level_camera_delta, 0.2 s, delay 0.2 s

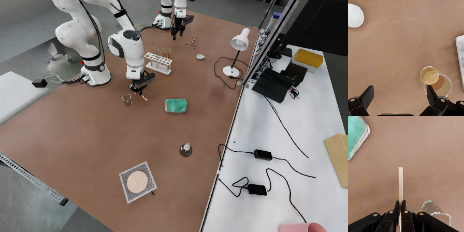R -164 660 642, -1 100 0, -73 -1 -68, 7. L 72 583 1207, 0 100 0, -63 0 -77, 89. Camera 760, 6 81 58, 100 -7 0

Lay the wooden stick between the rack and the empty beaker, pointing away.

R511522558500479499493 L500500500500500500499
